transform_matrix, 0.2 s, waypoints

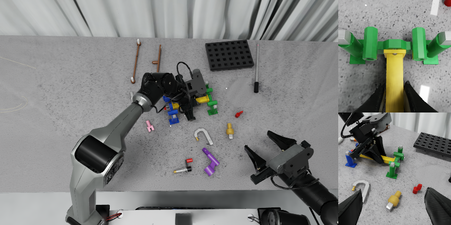R 208 -194 161, 80 46 -38, 53 -84 10, 67. L 392 -39 23, 16 -58 -80, -97 -26 0, 19. Camera 61 52 740, 37 0 -93, 2 -100 0
right matrix: 0.275 0.531 0.801 0.208 0.280 -0.842 0.462 -0.194 0.920 0.097 -0.380 0.161; gripper: 0.067
left matrix: 0.211 -0.965 0.156 0.392 -0.769 -0.262 -0.583 -0.039 0.603 0.003 -0.798 0.023; gripper: 0.019

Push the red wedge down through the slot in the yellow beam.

right matrix: 0.424 0.518 0.743 0.224 0.275 -0.855 0.439 -0.199 0.863 0.018 -0.505 0.149
left matrix: 0.215 -0.965 0.149 0.390 -0.774 -0.261 -0.577 -0.035 0.596 0.009 -0.803 0.030; gripper: 0.033
